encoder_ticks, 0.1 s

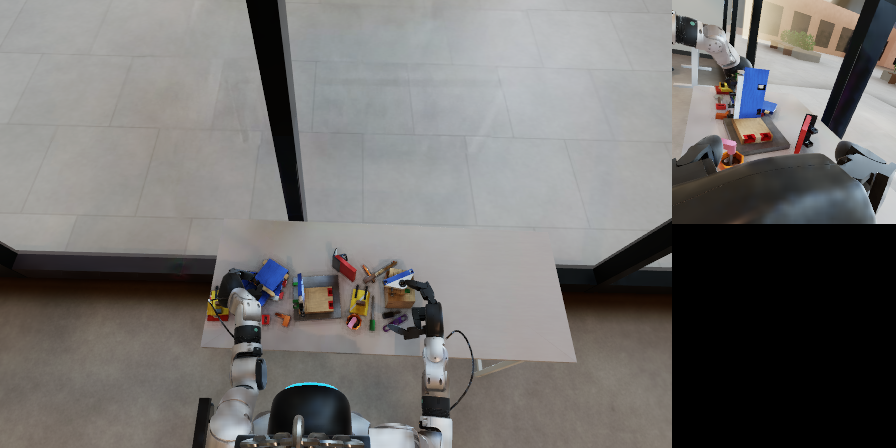R joints 3 -32 -8 -4 17 8 4, 308 -200 144, 43 90 -11, 89 -40 23, 100, tips -25 25 128, -31 139 123, -51 43 53. L joints -43 3 19 41 37 48 8, 392 178 39, 45 -56 -70, 67 73 -16, 32, tips 20 62 126, 17 96 125, 47 33 51. Camera 31 -30 1110, 45 -1 -89, 0 -100 2
2087,1680,1961,1998,2245,2136,2094,100,-25,25,128,-31,139,123,-51,43,53,1562,2080,2261,2513,2473,2592,2134,32,20,62,126,17,96,125,47,33,51

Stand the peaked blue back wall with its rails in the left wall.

2087,1680,1961,1998,2245,2136,2094,100,-25,25,128,-31,139,123,-51,43,53,1561,2080,2261,2514,2473,2592,2135,27,20,61,126,17,96,125,47,33,51
